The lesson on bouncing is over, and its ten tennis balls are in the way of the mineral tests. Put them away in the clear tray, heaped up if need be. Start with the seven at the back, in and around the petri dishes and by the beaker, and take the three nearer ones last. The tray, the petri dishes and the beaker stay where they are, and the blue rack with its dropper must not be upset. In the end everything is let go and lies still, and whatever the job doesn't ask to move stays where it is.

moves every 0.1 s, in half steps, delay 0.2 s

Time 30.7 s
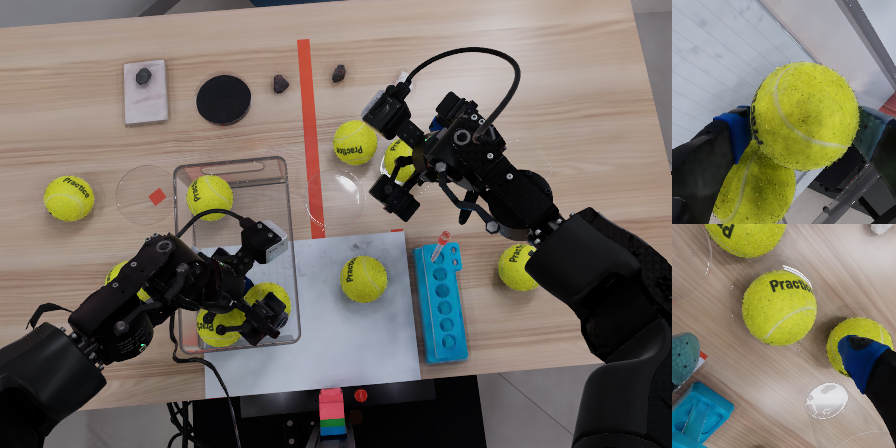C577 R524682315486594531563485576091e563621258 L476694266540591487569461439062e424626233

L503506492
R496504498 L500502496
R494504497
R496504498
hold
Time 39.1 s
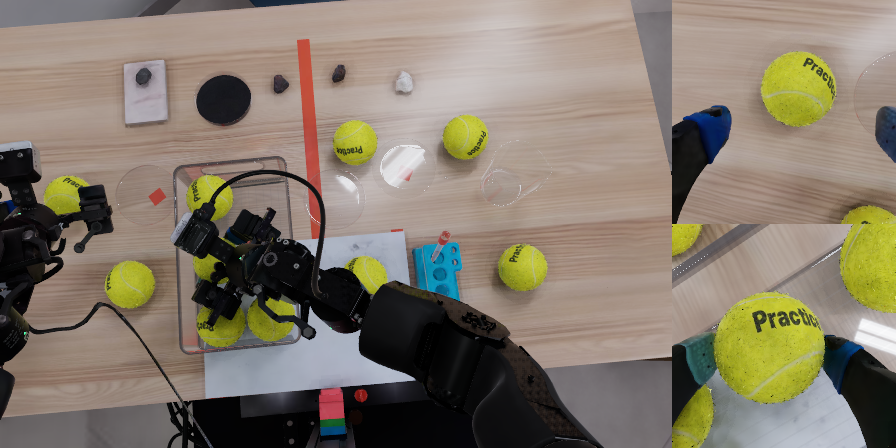C577 R456696283445581520543508590069e529635250 L405686302481583553598510519092e417622225

R512440503 L485530509
R511468507 L492518503
R509472509 L496512500
R513472507 L496510502
R511468511 L498510502
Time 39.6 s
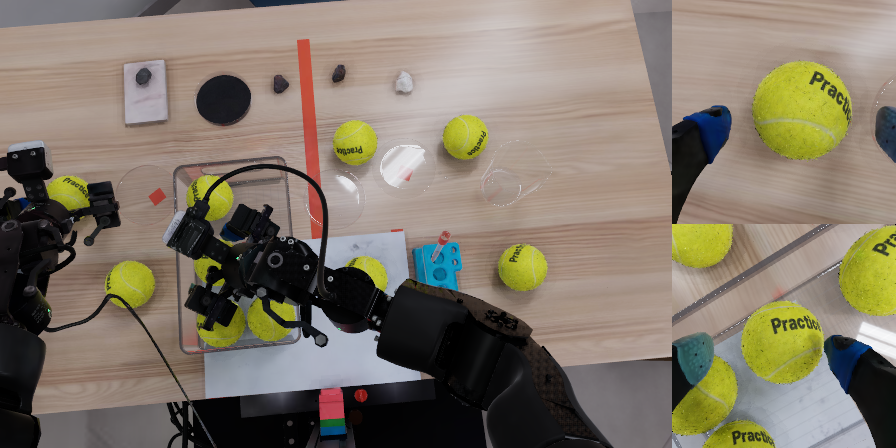C577 R457687281444581518541508591073e534635250 L403695305481583552597510521092e423626233

R507474509 L498508502
R509480509 L498506502
R511484509 L500506502
R509484511 L500506500
R509484509 L500506500
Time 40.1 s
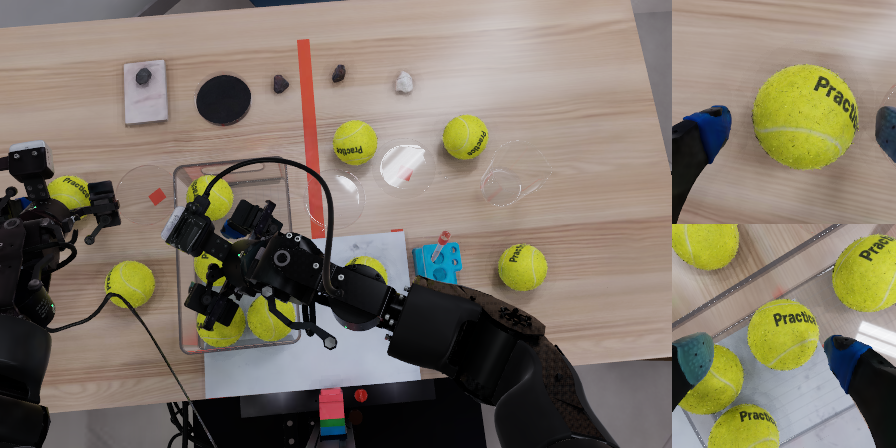C577 R458681281444581518541508591073e536635251 L402696306480583552597510521092e425626235

R509484509 L498506500
R507488509 L498504500
R505494511
R505498509
R507500509
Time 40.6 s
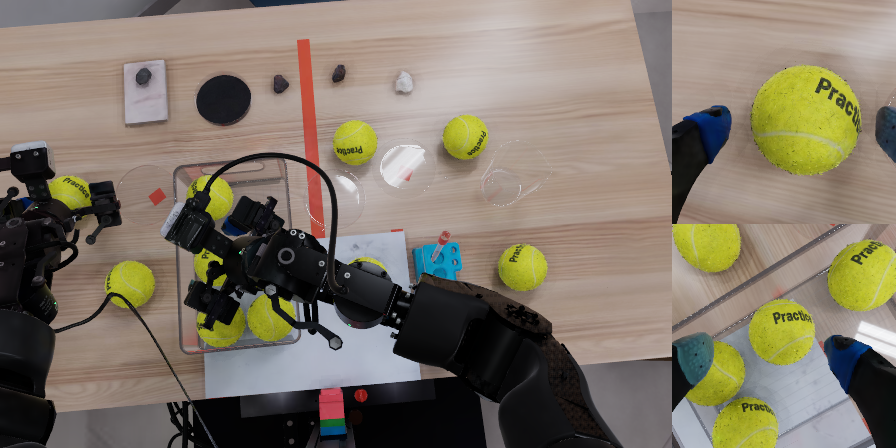C577 R459678281444581518541508591073e537634252 L402698306480583552597510521092e426626236

R507500509
R505500509
R503500506
hold
hold
hold
